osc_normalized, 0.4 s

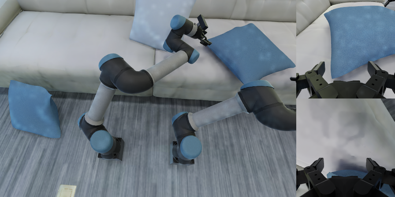R 479 -931 444, 63 28 -72, -63 72 -28, 85. L 661 -357 535, 25 -80 -54, -97 -24 -9, 85. Camera -156 -19 1214, 46 3 -89, 6 -100 0

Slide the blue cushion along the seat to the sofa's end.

[-0.198, 0.139, 0.231, -0.272, 0.059, 0.026, -1.00, -0.158, 0.345, 0.492, 0.055, -0.049, 0.134, -1.00]
